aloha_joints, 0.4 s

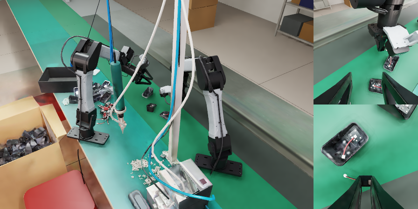R joints 36 120 92 -59 -8 -78, 317 -48 62, -4 15 -99, 91 41 3, 17. L joints -9 101 67 -27 58 56, 359 109 160, 12 -88 -46, -99 -15 2, 48. Camera -738 -247 882, 76 22 -61, 28 -96 0
[-0.158, 1.766, 1.166, -0.467, 1.009, 0.974, 0.49, 0.632, 2.094, 1.614, -1.033, -0.142, -1.354, 0.17]

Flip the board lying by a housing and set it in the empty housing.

[-0.204, 1.711, 1.057, -0.210, 1.085, 0.909, 0.49, 0.545, 1.979, 1.577, -0.967, -0.417, -1.134, 0.11]
